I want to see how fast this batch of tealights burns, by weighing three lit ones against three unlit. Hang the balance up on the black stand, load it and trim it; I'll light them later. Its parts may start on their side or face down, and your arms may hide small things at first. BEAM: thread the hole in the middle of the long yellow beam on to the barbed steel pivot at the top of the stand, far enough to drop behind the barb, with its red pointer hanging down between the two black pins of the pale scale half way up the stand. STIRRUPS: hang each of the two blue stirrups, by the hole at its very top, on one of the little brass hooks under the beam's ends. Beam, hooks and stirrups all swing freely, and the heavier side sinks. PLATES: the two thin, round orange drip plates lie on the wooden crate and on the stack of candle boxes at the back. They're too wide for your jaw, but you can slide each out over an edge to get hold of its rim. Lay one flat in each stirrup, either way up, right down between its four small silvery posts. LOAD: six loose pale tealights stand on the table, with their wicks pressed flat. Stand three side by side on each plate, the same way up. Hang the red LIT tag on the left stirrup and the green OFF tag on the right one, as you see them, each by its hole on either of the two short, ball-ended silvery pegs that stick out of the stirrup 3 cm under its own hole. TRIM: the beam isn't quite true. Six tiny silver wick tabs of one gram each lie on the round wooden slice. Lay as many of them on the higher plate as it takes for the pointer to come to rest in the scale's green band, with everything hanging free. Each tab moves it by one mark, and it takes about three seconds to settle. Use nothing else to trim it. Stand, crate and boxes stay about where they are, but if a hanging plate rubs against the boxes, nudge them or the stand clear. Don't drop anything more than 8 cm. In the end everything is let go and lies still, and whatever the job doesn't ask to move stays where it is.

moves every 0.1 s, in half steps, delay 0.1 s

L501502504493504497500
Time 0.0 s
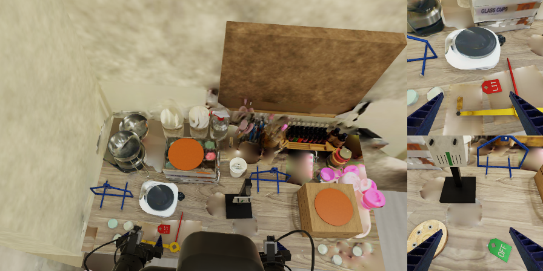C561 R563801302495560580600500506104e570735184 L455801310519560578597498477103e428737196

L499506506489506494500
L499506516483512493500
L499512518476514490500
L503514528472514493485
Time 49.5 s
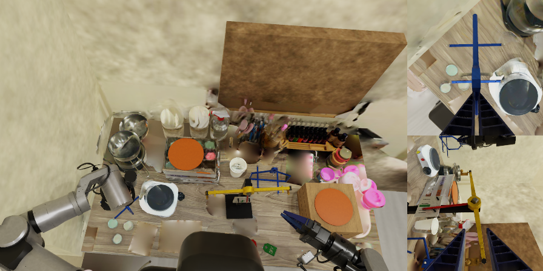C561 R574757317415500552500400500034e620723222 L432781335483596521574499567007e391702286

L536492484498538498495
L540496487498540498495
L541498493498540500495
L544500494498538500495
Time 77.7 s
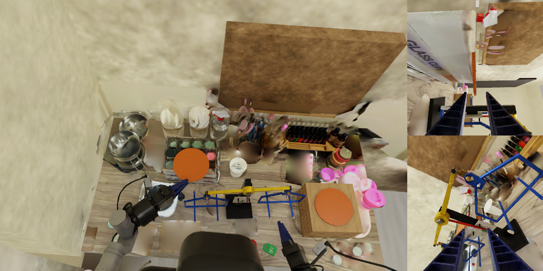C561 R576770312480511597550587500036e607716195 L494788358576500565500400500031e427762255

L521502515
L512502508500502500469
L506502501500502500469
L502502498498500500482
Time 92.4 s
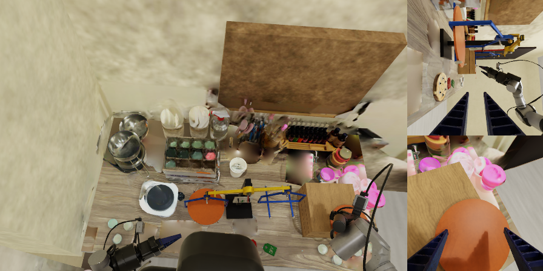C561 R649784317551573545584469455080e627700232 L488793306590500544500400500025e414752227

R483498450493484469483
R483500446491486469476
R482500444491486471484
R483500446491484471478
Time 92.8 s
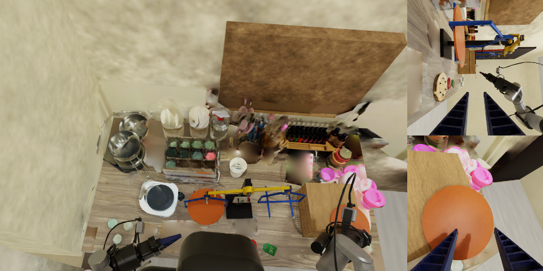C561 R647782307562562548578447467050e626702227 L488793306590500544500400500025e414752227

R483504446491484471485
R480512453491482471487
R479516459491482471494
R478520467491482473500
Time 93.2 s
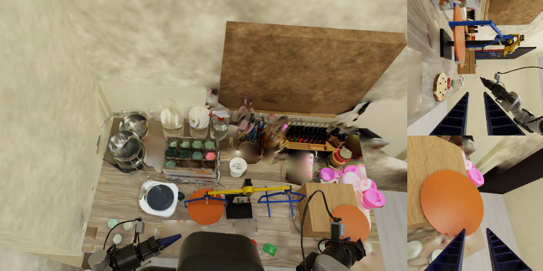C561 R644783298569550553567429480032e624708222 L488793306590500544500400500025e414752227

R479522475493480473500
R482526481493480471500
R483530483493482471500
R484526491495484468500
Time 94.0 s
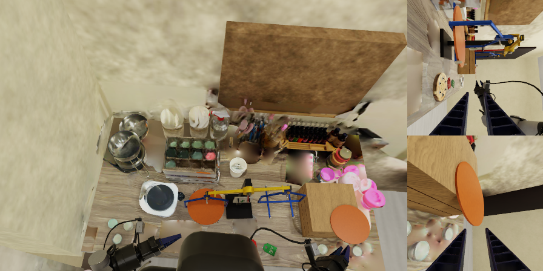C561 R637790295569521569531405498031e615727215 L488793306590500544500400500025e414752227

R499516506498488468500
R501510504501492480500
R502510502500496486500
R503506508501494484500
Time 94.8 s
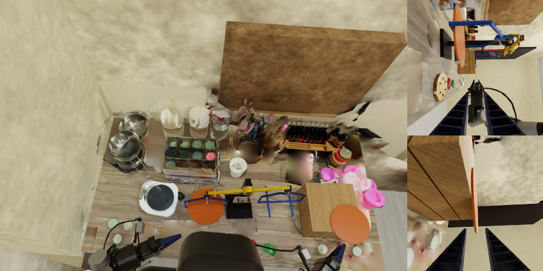C561 R638793297565502576503400500031e608738217 L488793306590500544500400500025e414752227

R501506504501498492500
hold
hold
hold
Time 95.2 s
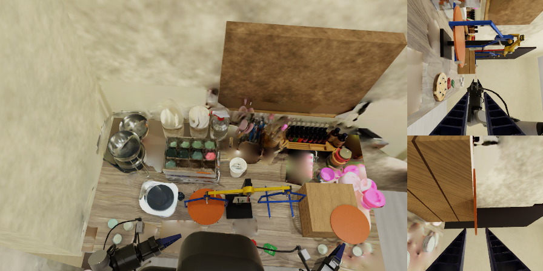C561 R638794297564500577499400500031e607739218 L488793306590500544500400500025e414752227

hold
R509500507
R519500515
R524500520
R522498523
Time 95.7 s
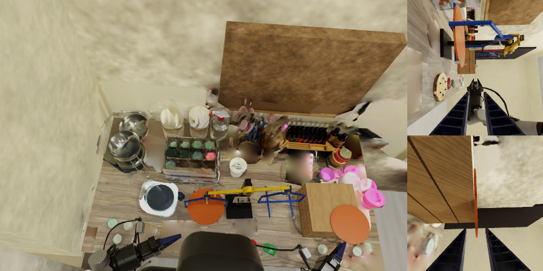C561 R640794300564500577499400500031e608740220 L488793306590500544500400500025e414752227

R520498523
R520498521
R512498512500500500469
R505498503500500500469
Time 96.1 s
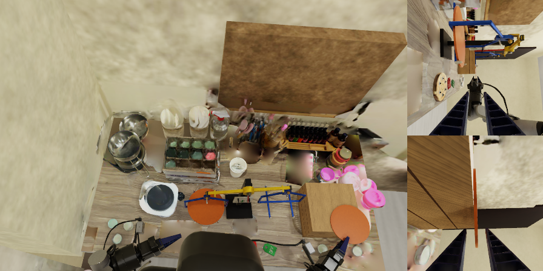C561 R644794303564499577499400500018e608739222 L488793306590500544500400500025e414752227

R502500500500500502482
hold
R502486500
R502474502
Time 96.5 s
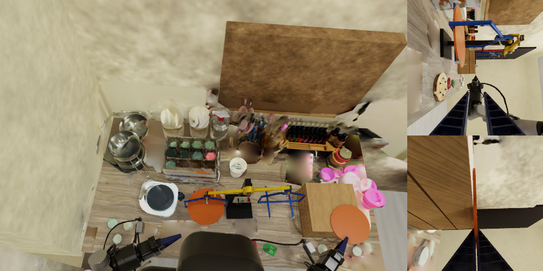C561 R644793303564500577500400500004e609738221 L488793306590500544500400500025e414752227

R500468502
R500468500
R502480500
R502492500
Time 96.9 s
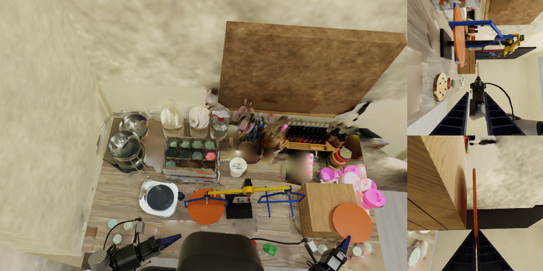C561 R644788304564500577500400500004e611735220 L488793306590500544500400500025e414752227

hold
hold
R477496498502494500497
R457494495502486500497
R437496491502480500497
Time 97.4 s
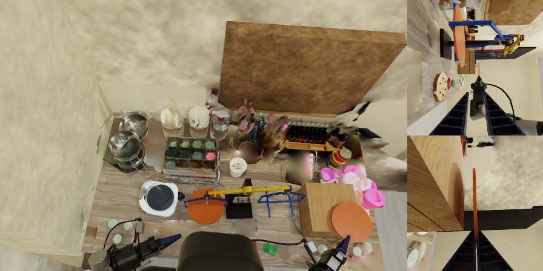C561 R640787304560499580500400499004e612734219 L488793306590500544500400500025e414752227

R429494490502478500497
R427494490500478502497
R427494490500478500497
R427494490500478500497
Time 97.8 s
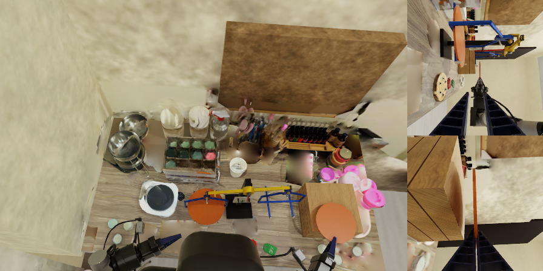C561 R625785302546498589499400498004e611733216 L488793306590500544500400500025e414752227

R427496490498478500497
R454498494498486500497
R453500496498486500497
R437496497498480500497
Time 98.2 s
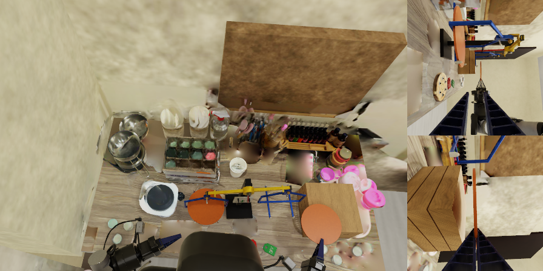C561 R613784301535498594499400498004e611732215 L488793306590500544500400500025e414752227

R424498495498476500497
R455500498498486500497
R453502500498486502497
R435502501498480500497
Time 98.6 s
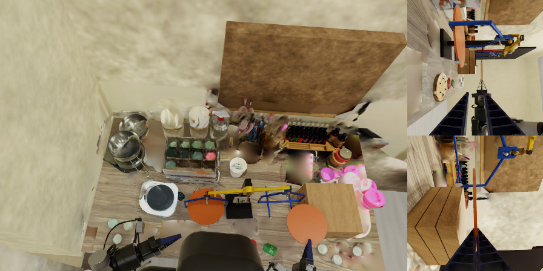C561 R602784300523499597500400499004e611732214 L488793306590500544500400500025e414752227

R423504501498476500497
R456502502498486502497
R464504516500488502497
R455504530500486500497
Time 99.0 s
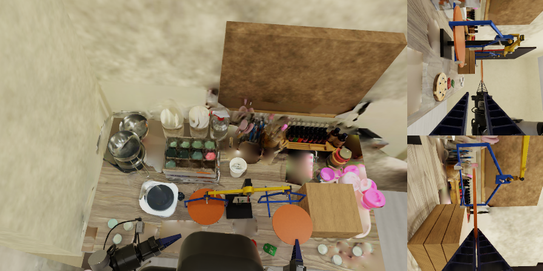C561 R591785301511500599500400500004e611733215 L488793306590500544500400500025e414752227

R467506544500490500497
R486508549
R496504535
R499504529
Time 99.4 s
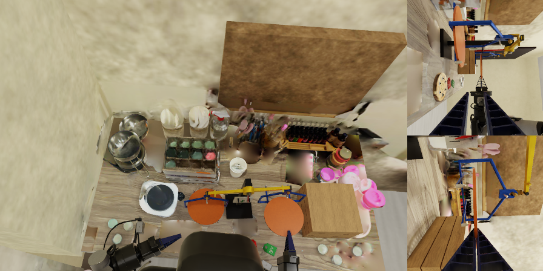C561 R586786309506500600500400500004e611735218 L488793306590500544500400500025e414752227

R499506531
R500502533
R498502525
R499504518
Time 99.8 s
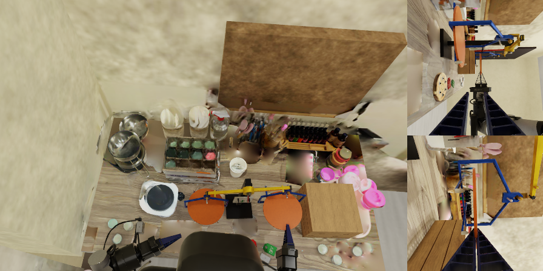C561 R586787315506500600500400500004e610737221 L488793306590500544500400500025e414752227

R499504516
R500502514
R500502514
R498502514
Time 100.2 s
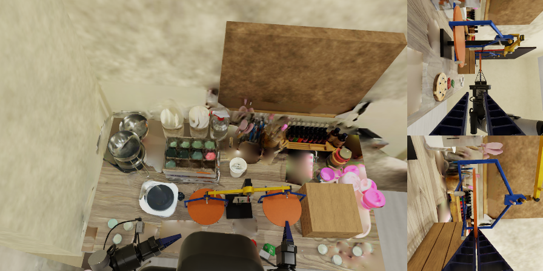C561 R586787318506500600500400500004e610738222 L488793306590500544500400500025e414752227

R498502514
R500502510
R501502506
hold
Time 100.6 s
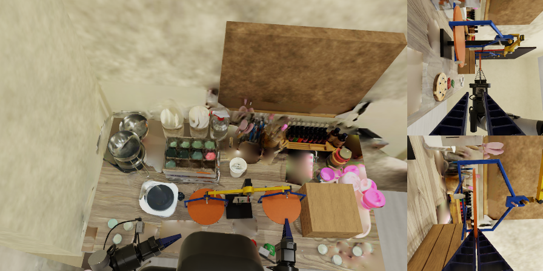C561 R586787319506500600500400500004e610738223 L488793306590500544500400500025e414752227

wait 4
R499502508
R499504518
R500502522
R500502522
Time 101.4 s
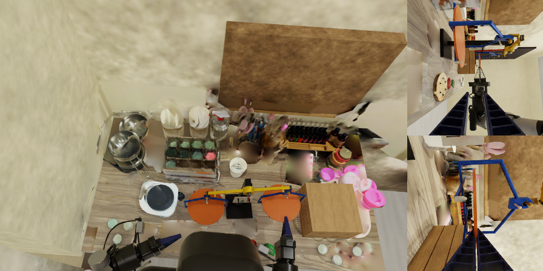C561 R586788323506500600500400500004e609739224 L488793306590500544500400500025e414752227

R500510512
R499516504
R500518500
R498514500
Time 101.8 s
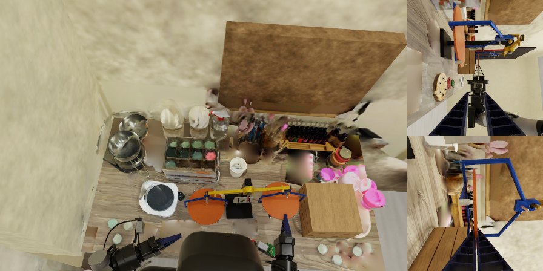C561 R586791324506500600500400500004e608741226 L488793306590500544500400500025e414752227

R498510498
R498510498
R500510498
R500510500
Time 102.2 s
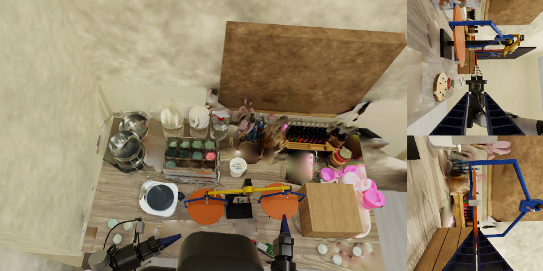C561 R586793324506500600500400500004e607743226 L488793306590500544500400500025e414752227

R500510498
R500506498
hold
hold
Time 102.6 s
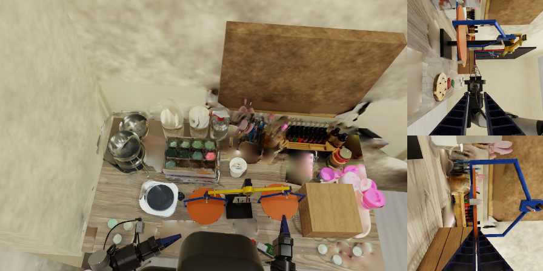C561 R586794324506500600500400500004e606743226 L488793306590500544500400500025e414752227

hold
hold
hold
hold
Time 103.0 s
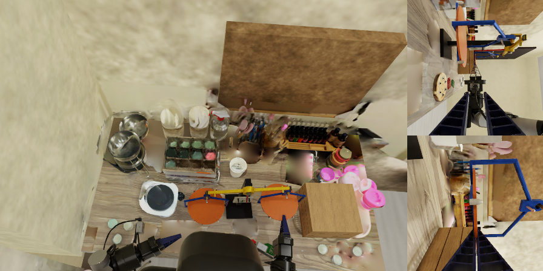C561 R586794324506500600500400500004e606743226 L488793306590500544500400500025e413751226

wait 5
R500500500500500500522 L496502503501498508500
R500498500500500500522 L491504506505496515500
R500500500500500500516 L483506507506494525500
L481510509507490531500
R499500484 L479508508510490533506
